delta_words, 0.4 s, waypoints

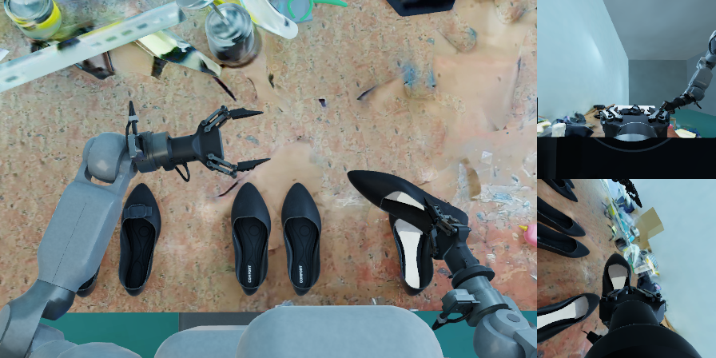R 309 1170 201, -28 44 85, 30 -80 51, 5. L -9 1068 303, 98 -11 14, 14 1 -99, 89. Camera 1388, 0 98 20, 100 0 0

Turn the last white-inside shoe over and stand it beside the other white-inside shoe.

R right 97 down 65 near 17 tipnear 13 cw 20 tipleft 9 close 5 L right 0 tipaway 0 open 1
